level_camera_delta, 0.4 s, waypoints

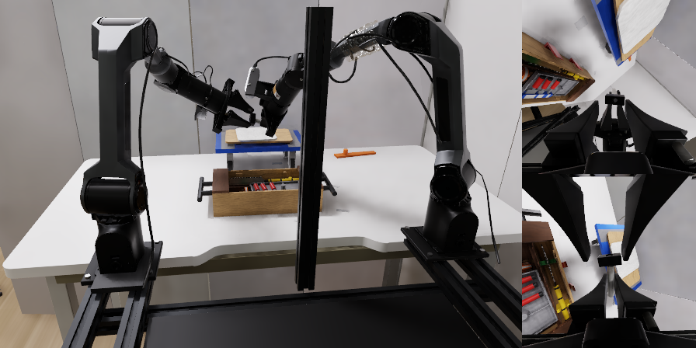R 10 291 1012, -33 71 62, 15 -61 78, 10. L -38 276 1002, 83 51 21, 17 -60 78, 42. Camera 475, 0 40 92, 100 0 0

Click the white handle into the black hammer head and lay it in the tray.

R500500500500500500490 L481490501501497502501
